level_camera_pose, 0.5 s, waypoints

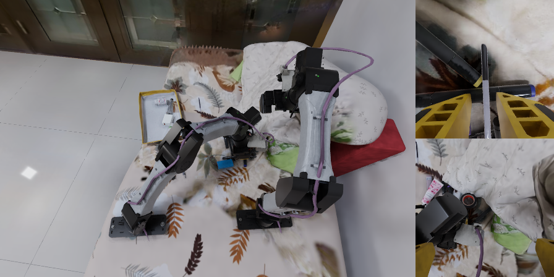R 241 550 476, -2 88 48, 100 0 4, 94. L 165 836 461, 31 95 -4, -9 -2 -100, 24. Camera 868, 0 84 54, 100 0 0
R560638369498588548600500504094 L541709365531595496491498400024

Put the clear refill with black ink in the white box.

L541711365529596497492499400023
